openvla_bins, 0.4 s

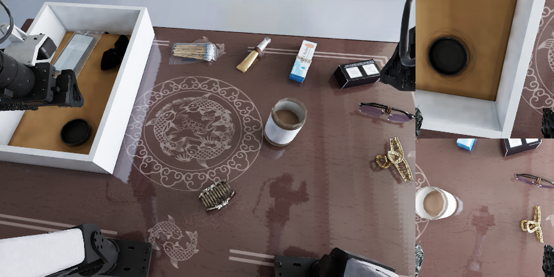R 292 -85 312, 8 -4 100, 100 6 -8, 94. L -300 -71 457, 5 21 98, 100 -6 -4, 94. Camera 571, -4 -41 -91

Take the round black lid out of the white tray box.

128 128 128 128 128 128 255 99 151 197 95 128 119 255
